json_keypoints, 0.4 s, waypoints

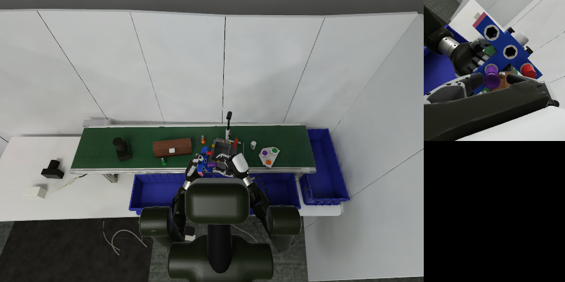R 312 6 242, 19 93 -32, 73 9 68, 32, tips -6 121 172, -8 172 177, -15 118 112, -34 121 109, -54 124 107. L 329 102 248, -5 -25 97, 97 -24 -1, 22, tips 5 131 166, 8 174 170, 20 125 109, 38 127 108, 58 129 106. Camera -161 9 1270, 51 2 -86, -1 -100 -2
{"right": {"points": [289.1, -105.7, 281.1, 292.8, 3.2, 224.5, 330.9, 7.8, 259.8], "thumb": [-5.6, 121.4, 171.8], "index": [-7.7, 172.4, 177.2], "middle": [-14.9, 118.4, 111.5], "ring": [-34.2, 120.8, 109.1], "little": [-54.0, 123.7, 107.4]}, "left": {"points": [335.3, 132.8, 132.4, 349.5, 97.3, 248.0, 308.6, 107.3, 248.5], "thumb": [5.5, 130.6, 166.3], "index": [7.7, 173.6, 170.2], "middle": [19.5, 124.9, 108.6], "ring": [38.2, 126.6, 108.4], "little": [57.7, 129.1, 105.7]}}

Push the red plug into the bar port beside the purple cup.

{"right": {"points": [330.6, -120.5, 323.0, 331.2, -11.4, 266.8, 369.5, -6.1, 301.4], "thumb": [-5.5, 122.3, 171.5], "little": [-53.9, 123.7, 107.3]}, "left": {"points": [335.3, 133.0, 132.1, 338.9, 100.1, 247.9, 319.5, 104.8, 248.1], "thumb": [5.5, 130.4, 166.3], "index": [7.6, 173.5, 170.2]}}
